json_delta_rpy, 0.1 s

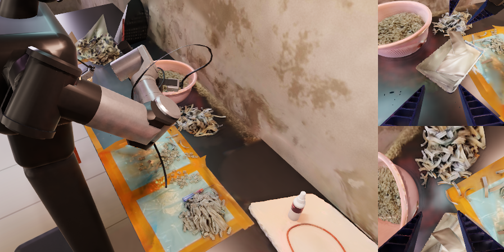R 383 72 117, 47 16 -87, -49 -78 -40, 60. L 206 203 117, 79 -29 -54, -35 -94 0, 59. Camera -16 -743 839, 40 61 -68, 84 -54 0

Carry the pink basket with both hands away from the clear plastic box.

{"right": {"position": {"x": 4.8, "y": 2.0, "z": 1.8}, "rotation": {"roll": 0.1, "pitch": -2.0, "yaw": 0.5}, "grip": 0.60}, "left": {"position": {"x": 14.3, "y": 3.8, "z": 1.7}, "rotation": {"roll": 0.6, "pitch": -1.0, "yaw": 2.5}, "grip": 0.60}}
